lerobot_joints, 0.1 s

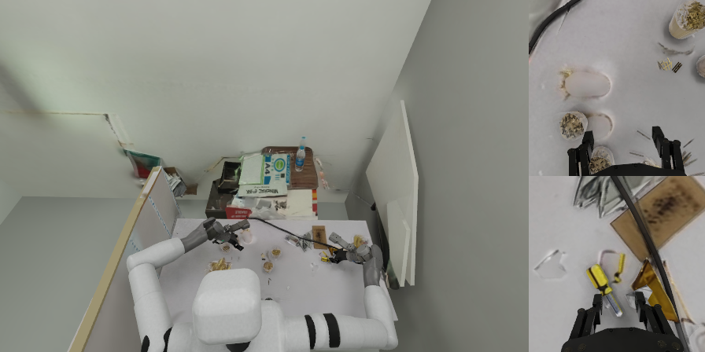R joints 0 55 -2 -71 3 17 62, 395 -470 58, 36 33 -87, 71 -70 3, 40. L joints -80 30 105 -79 -70 42 -16, 490 42 107, 18 -38 -91, -90 -43 0, 71. Camera -101 -68 1325, 66 -4 -75, -7 -100 -1
{"right_j1.pos": -0.4, "right_j2.pos": 55.3, "right_j3.pos": -1.9, "right_j4.pos": -71.1, "right_j5.pos": 3.1, "right_j6.pos": 17.2, "right_j7.pos": 62.4, "right_grip.pos": 55, "left_j1.pos": -80.0, "left_j2.pos": 30.3, "left_j3.pos": 105.0, "left_j4.pos": -79.2, "left_j5.pos": -70.1, "left_j6.pos": 42.4, "left_j7.pos": -16.0, "left_grip.pos": 99}

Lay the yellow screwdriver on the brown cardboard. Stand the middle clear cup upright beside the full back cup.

{"right_j1.pos": 4.0, "right_j2.pos": 56.4, "right_j3.pos": -6.1, "right_j4.pos": -68.7, "right_j5.pos": 0.7, "right_j6.pos": 12.2, "right_j7.pos": 66.6, "right_grip.pos": 53, "left_j1.pos": -80.4, "left_j2.pos": 30.3, "left_j3.pos": 106.1, "left_j4.pos": -74.3, "left_j5.pos": -68.4, "left_j6.pos": 40.2, "left_j7.pos": -20.2, "left_grip.pos": 100}
